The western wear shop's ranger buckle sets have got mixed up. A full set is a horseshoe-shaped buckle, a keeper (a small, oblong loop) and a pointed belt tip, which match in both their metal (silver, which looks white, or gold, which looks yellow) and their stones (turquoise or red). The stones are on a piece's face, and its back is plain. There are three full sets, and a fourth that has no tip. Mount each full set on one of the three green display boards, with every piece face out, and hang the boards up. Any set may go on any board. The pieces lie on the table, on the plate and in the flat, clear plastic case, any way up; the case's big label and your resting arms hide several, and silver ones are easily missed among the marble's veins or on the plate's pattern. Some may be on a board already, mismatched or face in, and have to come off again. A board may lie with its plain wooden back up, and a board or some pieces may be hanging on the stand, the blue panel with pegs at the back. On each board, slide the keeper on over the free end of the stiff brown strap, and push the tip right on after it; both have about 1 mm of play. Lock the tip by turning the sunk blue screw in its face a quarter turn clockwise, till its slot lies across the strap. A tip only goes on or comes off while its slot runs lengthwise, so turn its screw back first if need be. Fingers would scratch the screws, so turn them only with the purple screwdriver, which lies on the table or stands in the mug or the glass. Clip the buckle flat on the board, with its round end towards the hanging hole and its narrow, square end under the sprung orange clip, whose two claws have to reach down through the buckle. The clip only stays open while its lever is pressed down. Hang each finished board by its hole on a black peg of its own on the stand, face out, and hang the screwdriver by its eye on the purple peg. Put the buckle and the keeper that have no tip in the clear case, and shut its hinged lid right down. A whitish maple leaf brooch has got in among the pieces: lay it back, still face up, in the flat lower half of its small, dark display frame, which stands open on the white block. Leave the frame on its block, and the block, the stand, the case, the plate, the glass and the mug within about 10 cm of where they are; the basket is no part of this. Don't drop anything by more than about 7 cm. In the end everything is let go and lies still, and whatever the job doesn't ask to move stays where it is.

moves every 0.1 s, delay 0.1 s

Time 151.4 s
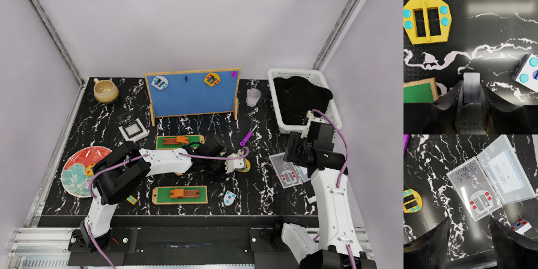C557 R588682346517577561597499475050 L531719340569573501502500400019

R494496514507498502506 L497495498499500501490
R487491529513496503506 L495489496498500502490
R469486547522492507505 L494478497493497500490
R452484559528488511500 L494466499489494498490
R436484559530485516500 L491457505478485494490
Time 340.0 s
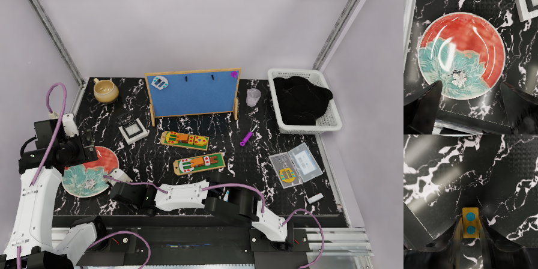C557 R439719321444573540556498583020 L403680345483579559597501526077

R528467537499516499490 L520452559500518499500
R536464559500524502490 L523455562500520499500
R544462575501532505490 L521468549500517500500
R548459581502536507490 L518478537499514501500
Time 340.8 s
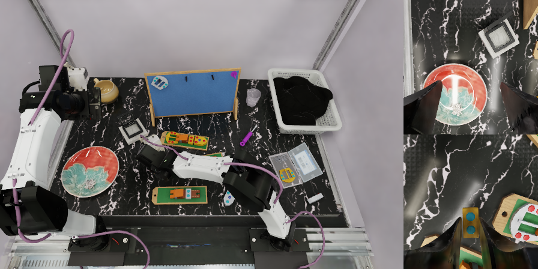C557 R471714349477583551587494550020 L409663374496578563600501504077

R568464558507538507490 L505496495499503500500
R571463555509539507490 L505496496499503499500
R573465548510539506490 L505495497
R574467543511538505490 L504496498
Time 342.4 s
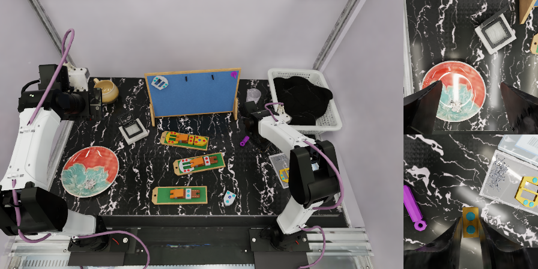C557 R575703366557578526554488417020 L411662373499579562600501501077

R554508489516527493490
R534517495513518494490
R517509508514509495490
R509499517515505495490
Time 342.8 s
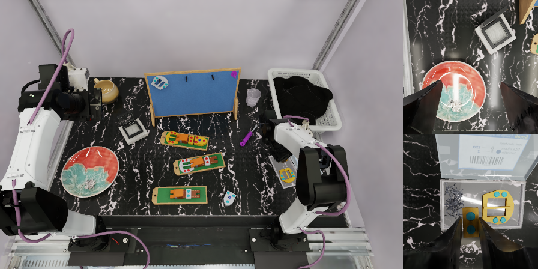C557 R591709355565575510530487405020 L411662373499579562600501501077

R507492522514504495490
R507490521513503495490
R508490519512503495490
R508490519511503495490
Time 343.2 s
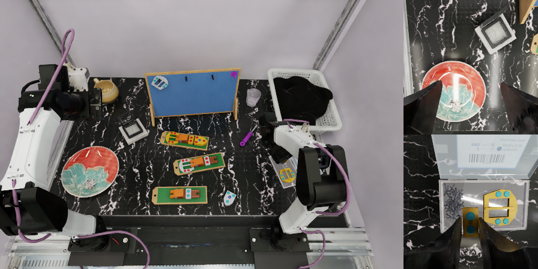C557 R591710356566575511528490404020 L411662373499579562600501501077

R507491517510502496490
R505493513508501497490
R503494510506501498490
R502496506504501499490
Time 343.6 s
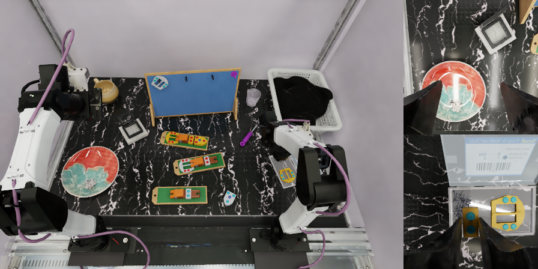C557 R592709359568571515526496404020 L411662373499579562600501501077

R501497502
R500498501
hold
hold
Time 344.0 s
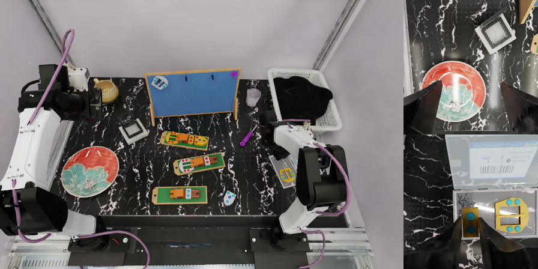C557 R593708360569570517525498403020 L411662373499579562600501501077

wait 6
R499503501500499501490
R499506504501499501490
R499513504
R498519503
R498523500
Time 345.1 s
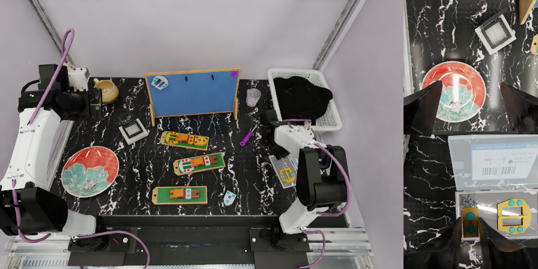C557 R593708362569570518525501403020 L410662373499579562600501501077

R499527496497498501490
R499529494496498501490
R499530494495498501490
R499527493494498501490
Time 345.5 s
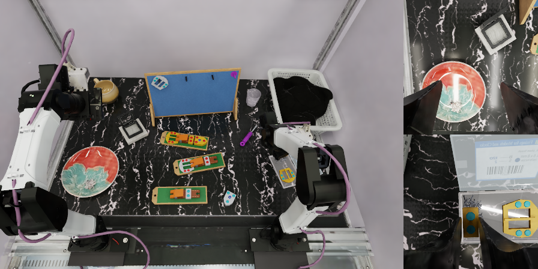C557 R593711362569569520525503403020 L410662373499579562600501501077

R499525492494498501490
R498521491494498501490
R498519491494498501490
R498518492494498501490
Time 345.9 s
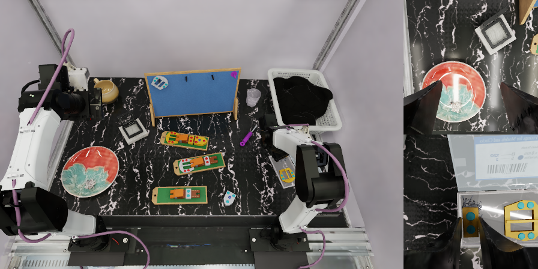C557 R593713362569569520525503403020 L410662373499579562600501501077

R498517492494498501490
R498517492494498501490
R498517492494498501490
R498515492494498501490
R498510495496499501490
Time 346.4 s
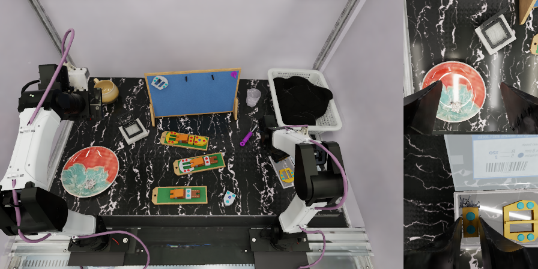C557 R593716361569570518525500403020 L410662373499579562600501501077

R498504499
hold
hold
hold
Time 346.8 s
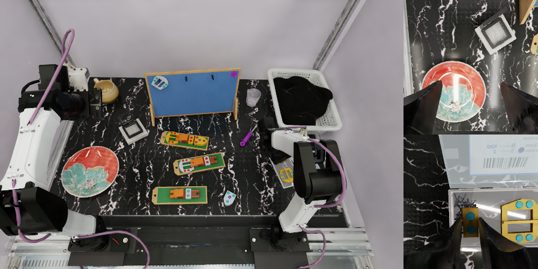C557 R593718360568571517526498403020 L410662373499579562600501501077

R500499500500500500514
R500499500500500500512
R500499500500500500511
hold
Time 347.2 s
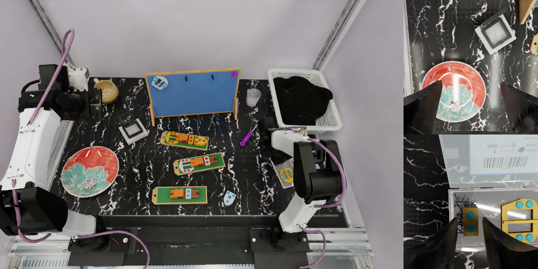C557 R593718360568571517526498403031 L410662373499579562600501501077

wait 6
R498493494497500500500
R496487487494500500500
R492472486493500503500
R489458488493501506500
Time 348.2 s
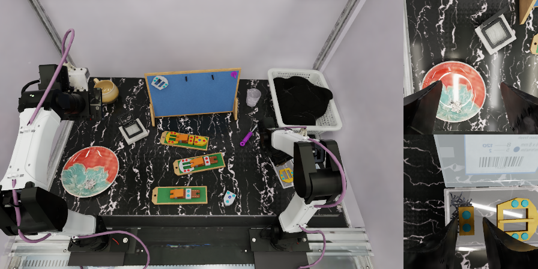C557 R593717358568572514526494404031 L410662373499579562600501501077

R503448499493502516500
R519445505490504526500
R544454505490504532469
R559463502491501534469
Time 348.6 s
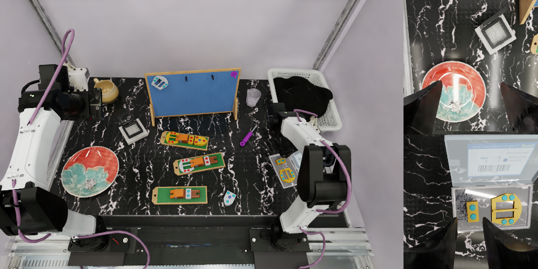C557 R596702361558581509523494403025 L410662373499579562600501501077

R568483495495494532481
R572494495500490529500
R557514497503489519500
R541528502505489510500
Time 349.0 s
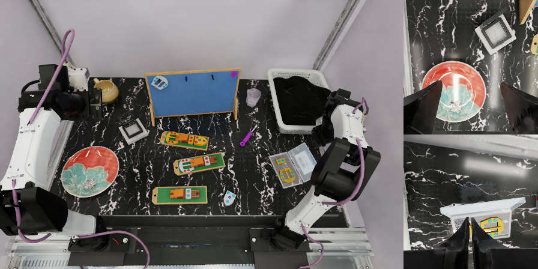C557 R623696360533594503516498401000 L410662373499579562600501501077

R515541505503489504500
R502546509503491502500
R497546504501495501500
R492542501501497501500
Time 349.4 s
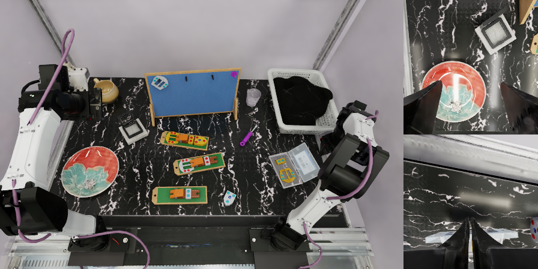C557 R629707357526596505524498403000 L410662373499579562600501501077

R482520497500498501500
R473499493500499502500
R469480496
R467467496
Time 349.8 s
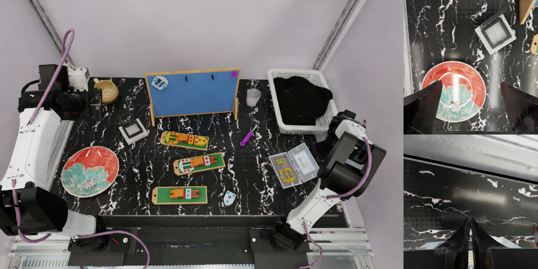C557 R624715354523597501526495404000 L410662373499579562600501501077

R465463494503502499500
R462467491502503499500
R458477488501503500500
R457485487500503500500
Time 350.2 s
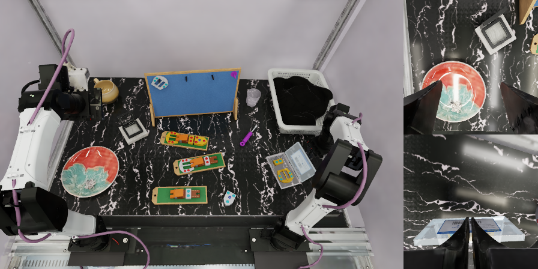C557 R614705355524597505529498404000 L410662373499579562600501501077

R458493488501504499500
R460499490502504499500
R463507491503505498500
R466513493504505498500
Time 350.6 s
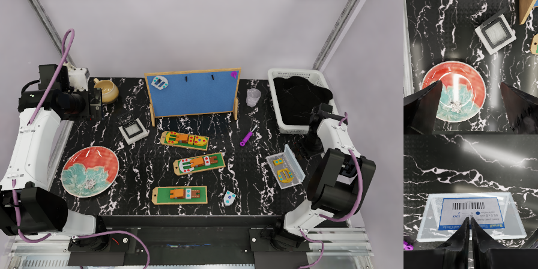C557 R601704351524597505530498405000 L410662373499579562600501501077

R472519496504505498500
R478521500505505498500
R486518503505505498500
R492515505505505498500
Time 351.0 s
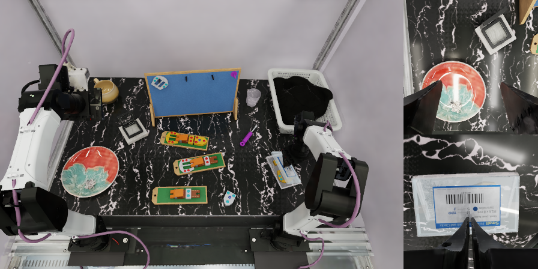C557 R591711347523597503530496405000 L410662373499579562600501501077

R496513506505504497500
R497514504504504497500
R498513501502503498500
R499511500501503498500
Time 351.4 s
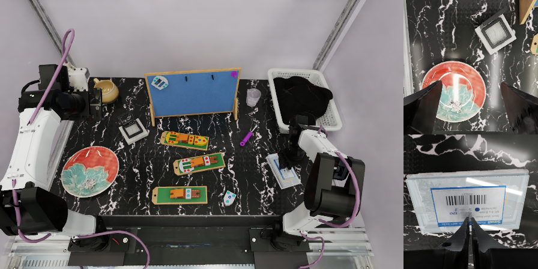C557 R589715347523597505528498404000 L410662373499579562600501501077

R500507501501502498500
R500506501
R500505501
R500504501
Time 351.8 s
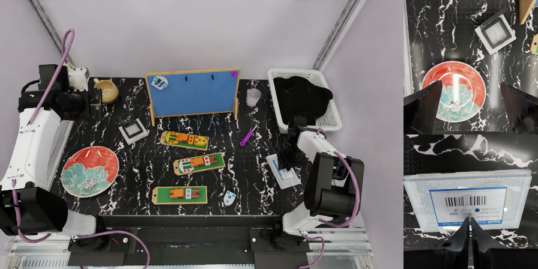C557 R589716347524597505527499404000 L410662373499579562600501501077

R500504500
R500504500
R501502500
hold
